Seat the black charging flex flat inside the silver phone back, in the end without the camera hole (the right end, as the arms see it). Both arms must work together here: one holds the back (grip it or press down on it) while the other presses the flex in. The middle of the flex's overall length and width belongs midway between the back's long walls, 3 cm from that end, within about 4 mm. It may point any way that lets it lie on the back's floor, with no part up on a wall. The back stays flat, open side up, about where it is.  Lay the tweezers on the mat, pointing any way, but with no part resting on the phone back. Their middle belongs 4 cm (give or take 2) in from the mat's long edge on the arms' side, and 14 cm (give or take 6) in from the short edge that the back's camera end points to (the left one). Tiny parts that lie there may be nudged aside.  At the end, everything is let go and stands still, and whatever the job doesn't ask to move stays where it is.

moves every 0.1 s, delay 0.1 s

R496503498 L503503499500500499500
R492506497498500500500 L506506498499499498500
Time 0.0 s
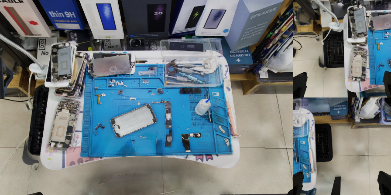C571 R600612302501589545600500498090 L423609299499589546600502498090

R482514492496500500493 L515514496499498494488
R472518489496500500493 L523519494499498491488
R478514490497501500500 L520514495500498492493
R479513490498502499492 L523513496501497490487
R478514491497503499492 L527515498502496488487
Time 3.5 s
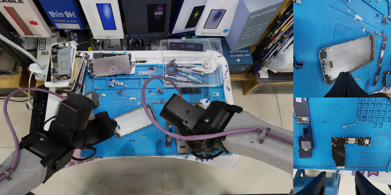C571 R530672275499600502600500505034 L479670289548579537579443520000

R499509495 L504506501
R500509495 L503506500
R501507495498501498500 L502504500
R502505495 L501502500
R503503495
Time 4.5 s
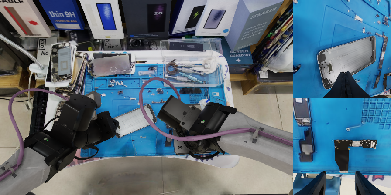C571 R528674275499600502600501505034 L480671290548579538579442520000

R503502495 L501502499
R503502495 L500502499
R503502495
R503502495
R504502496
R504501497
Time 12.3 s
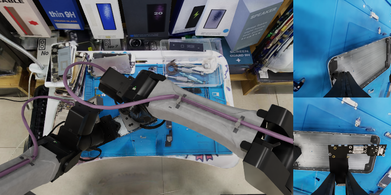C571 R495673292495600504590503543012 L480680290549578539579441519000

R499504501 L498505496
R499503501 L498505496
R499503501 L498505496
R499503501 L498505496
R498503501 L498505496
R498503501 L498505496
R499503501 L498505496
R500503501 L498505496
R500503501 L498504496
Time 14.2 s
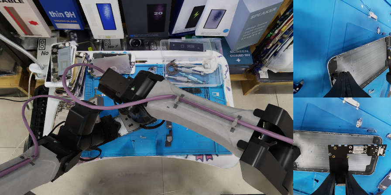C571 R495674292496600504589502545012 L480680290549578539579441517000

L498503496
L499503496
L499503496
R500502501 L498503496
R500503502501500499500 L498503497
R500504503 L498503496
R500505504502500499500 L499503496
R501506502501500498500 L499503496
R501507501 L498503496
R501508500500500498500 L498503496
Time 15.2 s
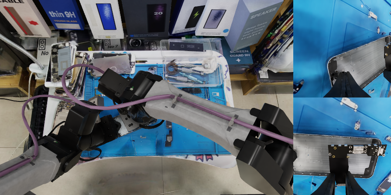C571 R495676292498600505589500545012 L480680290549578539579441516000

R501509500 L498503496
R501509499499500498500 L498503497
R501509499 L498503496
R501510499499500498500 L499503496
R501509499 L499503496
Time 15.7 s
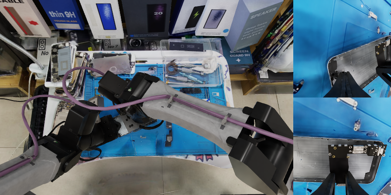C571 R496679292501600503589498545012 L480680290549578539579441516000

R501509499499500499500 L498503497
R501509499499500499500 L499503497
R502510498499500498500 L498503497
R502511498 L499503497
R503514497498500497500 L499503497
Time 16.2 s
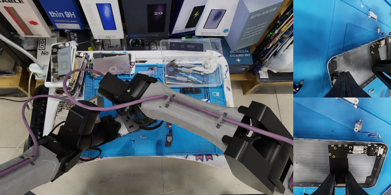C571 R496681292502600503589497545012 L480680290549578539579441516000

R500500500500500500500 L499503497
L498503497
L498503497
L499503497
R500501500500500500514 L499503497
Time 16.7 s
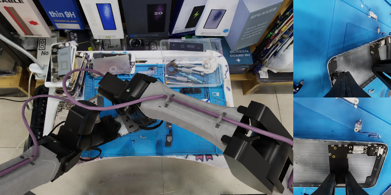C571 R496681292502600503589497545012 L480680290549578539579441516000

R500501500500500500511 L498503497
R500501500500500500507 L498503497
L499503497
L499503497
L499503497
R500498500 L499503497
R501495500 L499503497
R501494500 L499503497
R501492500 L499503497
R501489499 L498503497
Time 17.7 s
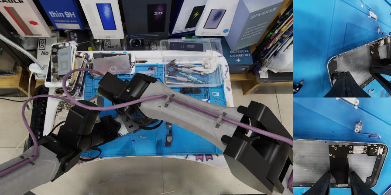C571 R496680292502600503589497545024 L480680290549578539579441517000

R501488499 L499503497
R501486500 L499503497
R501485501 L498503497
R502487501 L499503497
R503489503 L499503497
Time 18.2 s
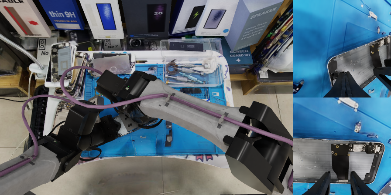C571 R496678293502600503589497545024 L480680290549578539579441517000

R504490505 L498503497
R503491507 L498503497
R503494509 L499503497
R505497508 L499503497
R506500508 L499503497
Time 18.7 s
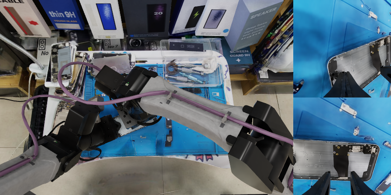C571 R495676294501600504589498546024 L480680290549578539579441517000

R506501508 L498503497
R505500508 L498503497
R505499509 L499503497
R505499509 L499503497
R505499507 L499503497
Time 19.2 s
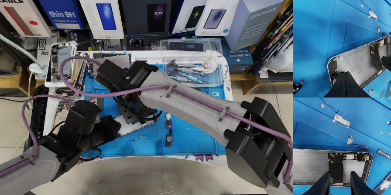C571 R495676297501600503589498545024 L480680290549578539579441517000

R505502506 L499503497
R505504505 L498503497
R504506504 L498503497
R504508503 L498503497
R503506503 L499503497
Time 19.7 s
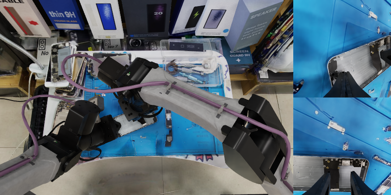C571 R496677299502600503589497546024 L480680290549578539579441517000

R502507503 L499503497
R503510502 L499503497
R504511502 L499503497
R505513501 L498503497
R505514501 L499503497
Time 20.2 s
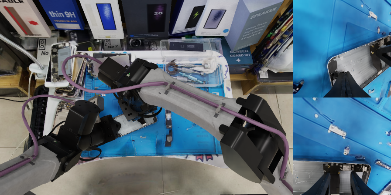C571 R495679300501600503589498546024 L480680290549578539579441517000

R505513500 L498503497
R505514500 L498503497
R506517500 L499503497
R506518500 L499503497
R506521500 L499503497
R500500500500500500500 L498503497
L498503497
L499503497
L499503497
R501495501 L501501500
R500489501 L504498503
R500476501 L507494506
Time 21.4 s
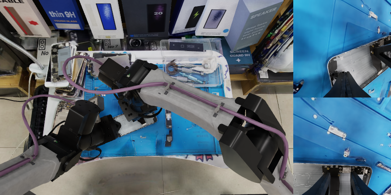C571 R495680300501600504589498546024 L480680290549578539579442517000

R501464500 L509490509
R510463496503502500500 L508479511
R520466492506504500500 L509468512
R533473488511507502500 L507454511504498498500
R537475490518510506500 L507442510507498496500
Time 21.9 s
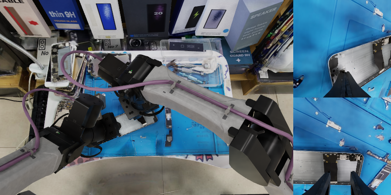C571 R498673299502600506589495545024 L480678290546583532582447521000

R524478497518509508500 L506449510508498496500
R518481501521509510500 L497452507507499499514
R516486503524510512500 L489455505506500503509
R517490500520509510500 L489458507507500503500
R516486502520509510500 L481457510510501506516
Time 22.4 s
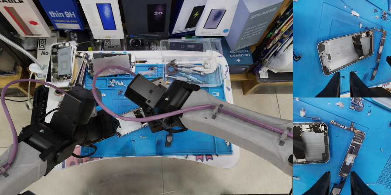C571 R512671294501598522593491537024 L480666288545584531583447520011

R511484506521509512500 L472462510510501511518
R518487502521510510500 L466461510510502514510
R521487500521510510500 L463458510512503515520
R519486503522510511500 L462459509512504516520
R518487504522511511500 L461461508512504517511
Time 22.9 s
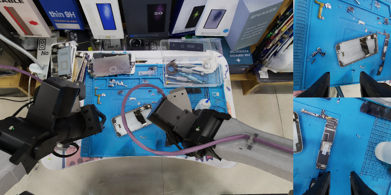C571 R525671291499591542596489526024 L468654288533589533590460517040

R518487505521510510500 L460461508511505517519
R517488505521510510500 L459460508512505518519
R518489505520510510500 L460460508512505517510
R522491507520510510500 L463461508512505517515
R522492508519509510500 L467464509512504515514
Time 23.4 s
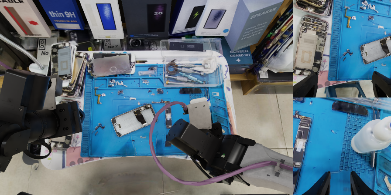C571 R535672290499581559598489516024 L452645287516593534597479510067

R521493509517508510500 L471467509512504513508
R514491510515507509500 L477471510512503510500
R510490511514506509500 L481472511512502509509
R508490511513506508500 L485473513512502507509
R509492510511506508500 L486473514512501506505
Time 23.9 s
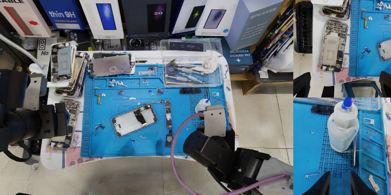C571 R543673290500572570599492509024 L443640285505594534600493505083

R508492509510505507500 L487473515513500505500
R508491509510505507500 L488473515513500505500
R506491507509504506500 L491475515513500504500
R505491507508504506500 L491474515513500504500
R506492507508503506500 L490474515513499504500
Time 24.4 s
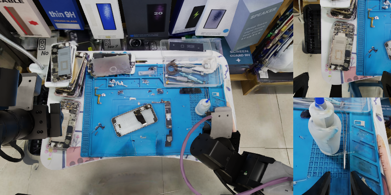C571 R546674291500567574600494505024 L440638285501594534600498502086

R506492506508503505500 L491474515513499503500
R504491506507503504500 L493476515513499502500
R500490506506502504500 L495477515513499502500
R499490505505502504500 L496478515513498501500
R499491504504502504500 L497478516513498501500
